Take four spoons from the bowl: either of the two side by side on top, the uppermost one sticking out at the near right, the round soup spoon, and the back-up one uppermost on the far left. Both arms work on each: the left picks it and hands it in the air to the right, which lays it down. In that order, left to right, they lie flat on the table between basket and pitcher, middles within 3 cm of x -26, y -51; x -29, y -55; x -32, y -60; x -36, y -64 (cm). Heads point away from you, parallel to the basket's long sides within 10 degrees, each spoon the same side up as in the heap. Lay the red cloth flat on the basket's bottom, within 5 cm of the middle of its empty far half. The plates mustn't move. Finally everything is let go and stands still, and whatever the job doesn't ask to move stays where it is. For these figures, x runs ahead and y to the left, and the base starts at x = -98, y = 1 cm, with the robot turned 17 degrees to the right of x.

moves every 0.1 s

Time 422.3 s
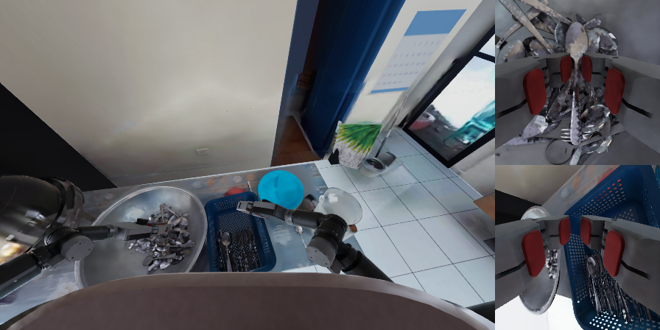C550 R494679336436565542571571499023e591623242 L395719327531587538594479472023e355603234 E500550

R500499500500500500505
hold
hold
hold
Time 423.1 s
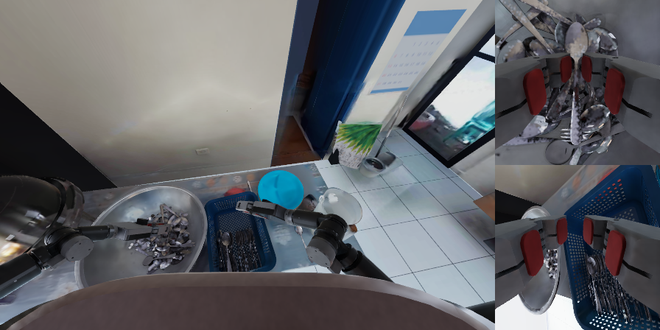C550 R494679336436565542571571499030e591623242 L395719327531587538594479472023e355603234 E500550

hold
hold
L500495501508499500500
R500499500500500500506 L501492501516497499500
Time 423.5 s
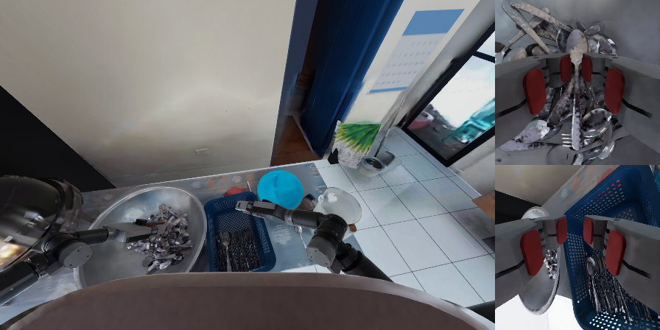C550 R494679336436565542571571499030e591623242 L395717328530584546594482472023e357604228 E500550

L501497495518497499500
L501501494517497499500
L501502496517496499500
L501502497518496499500
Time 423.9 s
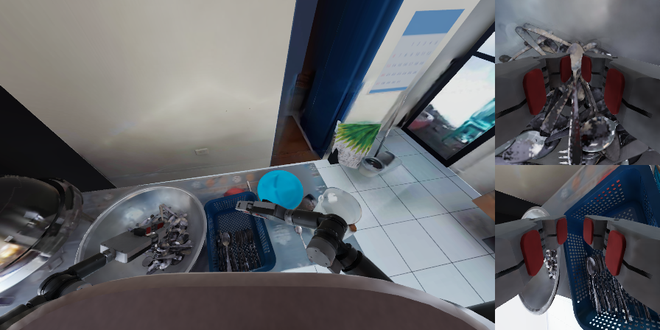C550 R494679336436565542571571499028e591623242 L396716329528567569595489472023e365608212 E500550

L501503496509498500500
L501503496
R500500500500500500505
hold
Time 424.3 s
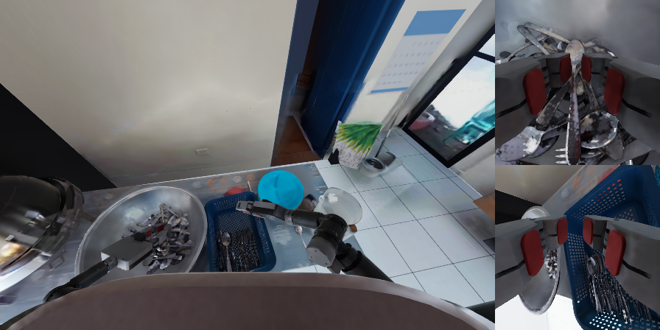C550 R494679336436565542571571499030e591623242 L396718327527564572596490472023e367609210 E500550

hold
R500499500500500500505
hold
hold
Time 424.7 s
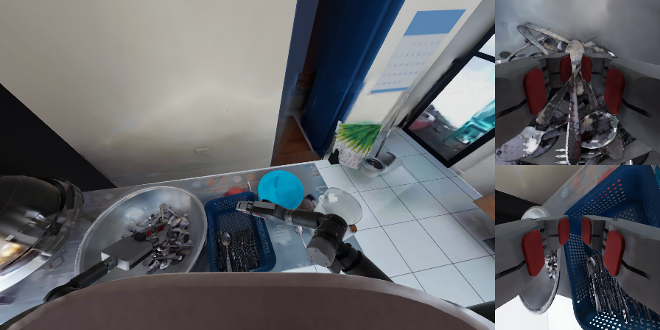C550 R494679336436565542571571499026e591623242 L396718327527564572596490472023e367609210 E500550

hold
hold
hold
hold
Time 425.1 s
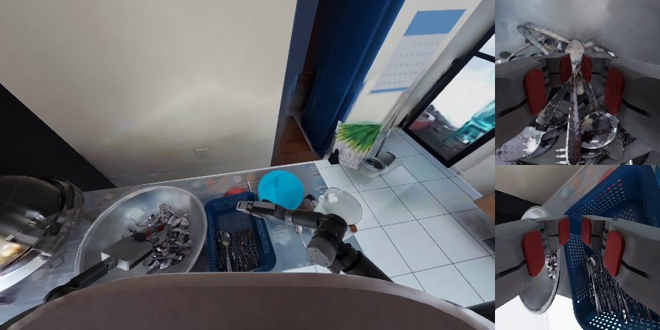C550 R494679336436565542571571499027e591623242 L396718327527564572596490472023e367609210 E500550

R500500500500500500505
hold
hold
hold
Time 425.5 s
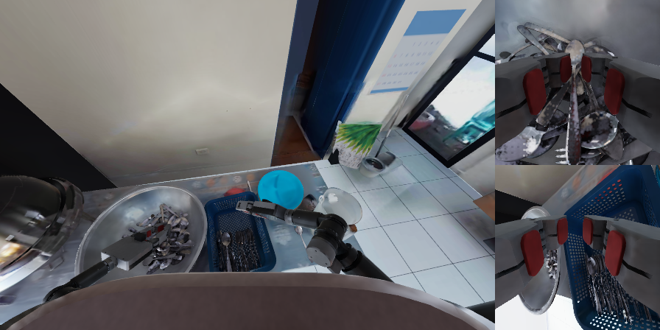C550 R494679336436565542571571499029e591623242 L396718327527564572596490472023e367609210 E500550

hold
hold
hold
R500499500500500500506
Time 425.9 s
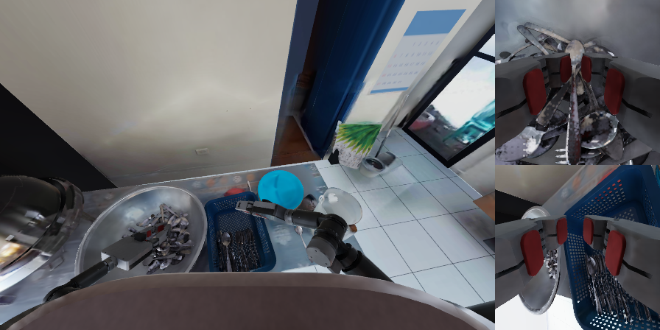C550 R494679336436565542571571499030e591623242 L396718327527564572596490472023e367609210 E500550

hold
hold
R500500500500500500505
hold
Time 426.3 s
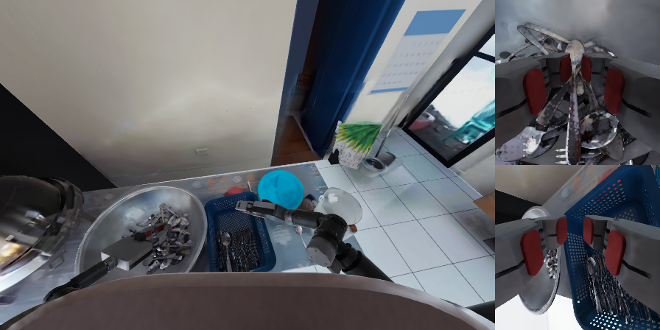C550 R494679336436565542571571499031e591623242 L396718327527564572596490472023e367609210 E500550

hold
hold
hold
hold
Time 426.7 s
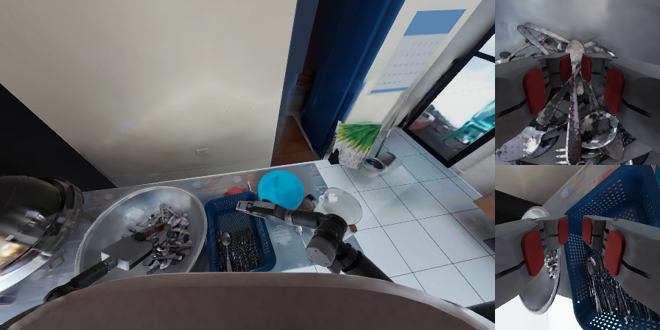C550 R494679336436565542571571499025e591623242 L396718327527564572596490472023e367609210 E500550

hold
R500499500500500500505
hold
hold
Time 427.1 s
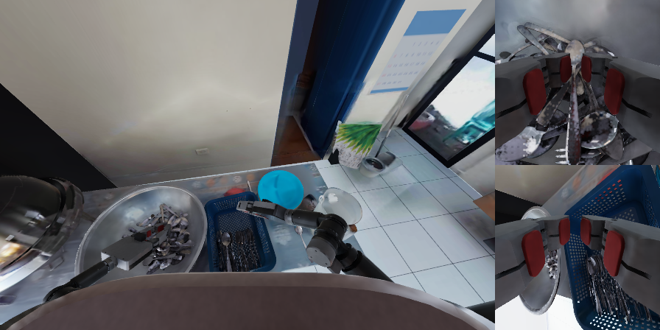C550 R494679336436565542571571499026e591623242 L396718327527564572596490472023e367609210 E500550

R500500500500500500505
R500499500
hold
hold
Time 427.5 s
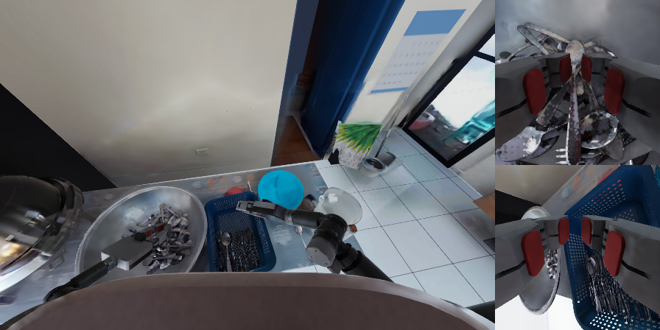C550 R494679336436565542571571499025e591623242 L396718327527564572596490472023e367609210 E500550

hold
hold
hold
hold
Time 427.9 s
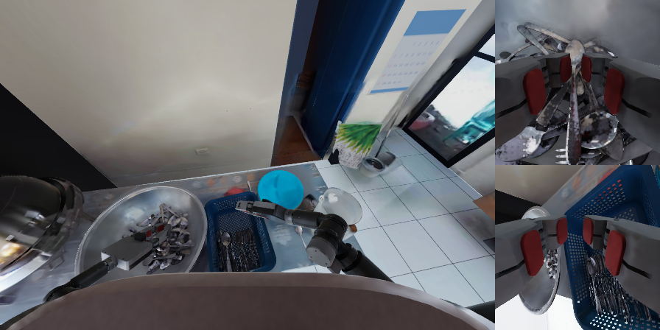C550 R494679336436565542571571499030e591623242 L396718327527564572596490472023e367609210 E500550

hold
hold
hold
hold
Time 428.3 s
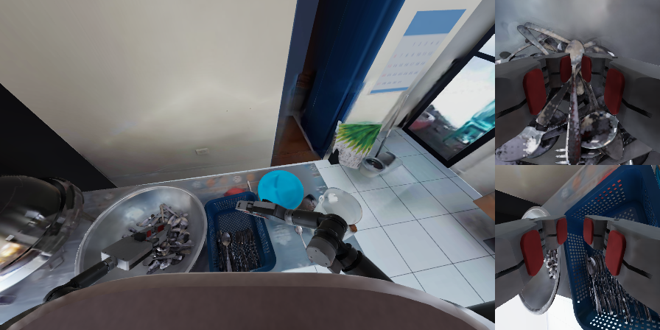C550 R494679336436565542571571499029e591623242 L396718327527564572596490472023e367609210 E500550

hold
hold
R500500500500500500505
hold
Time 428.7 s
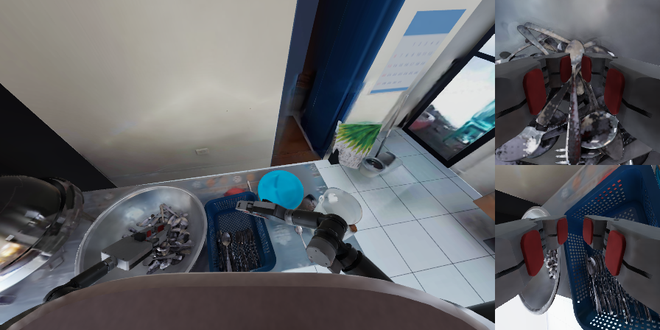C550 R494679336436565542571571499026e591623242 L396718327527564572596490472023e367609210 E500550

hold
hold
hold
hold
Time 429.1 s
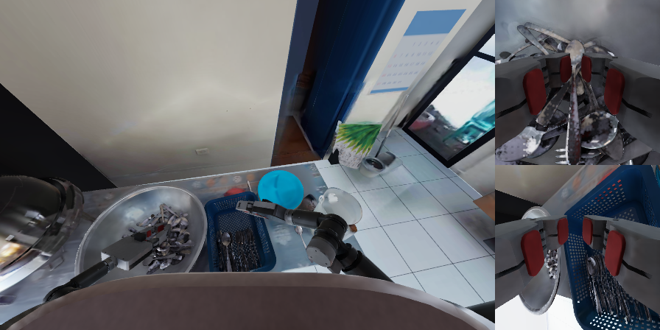C550 R494679336436565542571571499025e591623242 L396718327527564572596490472023e367609210 E500550

hold
R499499500500500500505
hold
hold
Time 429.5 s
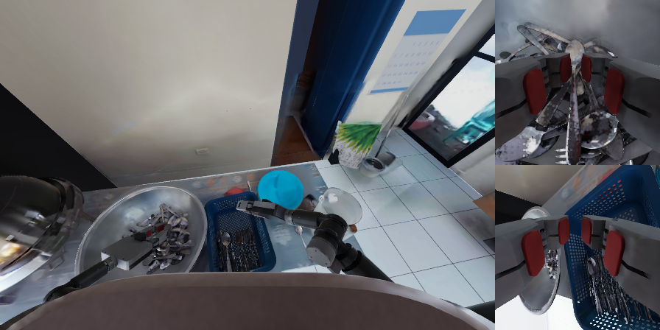C550 R494679336436565542571571499025e591623242 L396718327527564572596490472023e367609210 E500550

hold
hold
hold
hold
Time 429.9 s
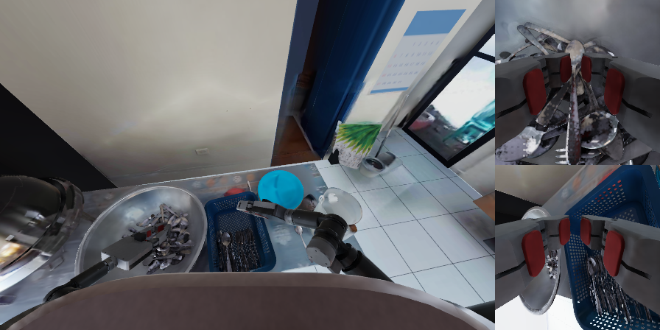C550 R494679337436565542571571499026e591623242 L396718327527564572596490472023e367609210 E500550

hold
hold
hold
hold
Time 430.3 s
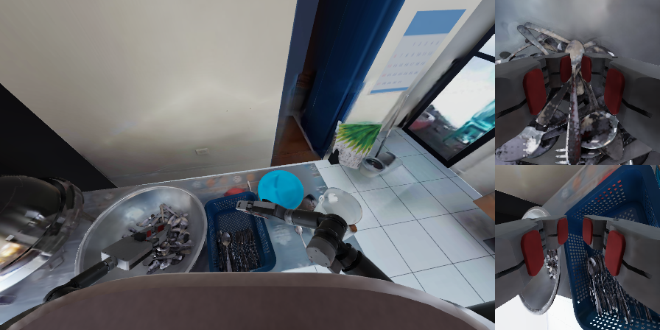C550 R494679337436565542571571499029e591623242 L396718327527564572596490472023e367609210 E500550

hold
hold
L499500500
R500500500500500500505 L498501500
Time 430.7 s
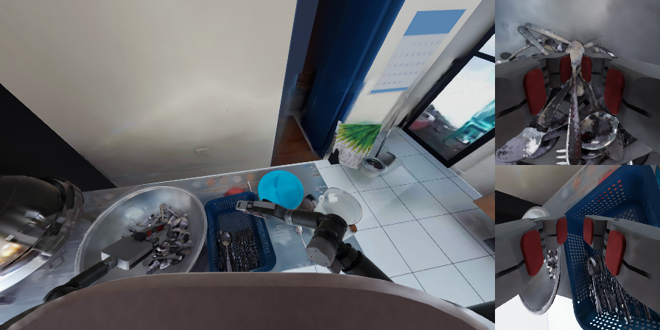C550 R494679336436565542571571499030e591623242 L396718327527564572596490472023e367609210 E500550

L498501500501500499500
L499501500
L499502499
L500502500
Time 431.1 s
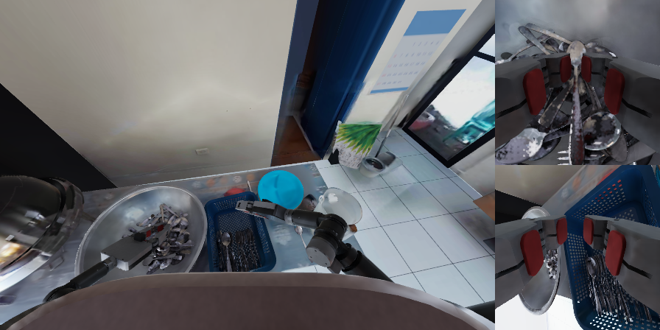C550 R494679336436565542571571499030e591623242 L395718327528563572595490472023e366608212 E500550

L500502500
hold
R500499500500500500505 L500502500
L500502500
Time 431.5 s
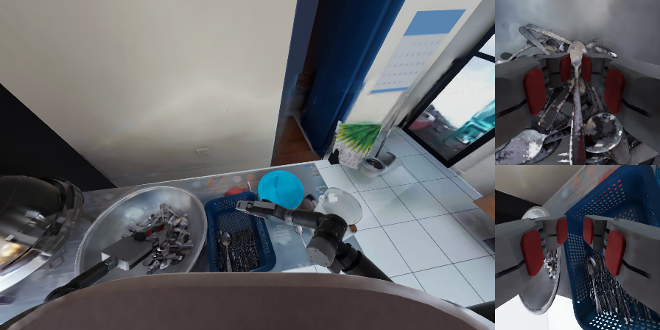C550 R494679336436565542571571499030e591623242 L395718328528563573595490472023e366609212 E500550

hold
hold
R500499500500500500506
hold
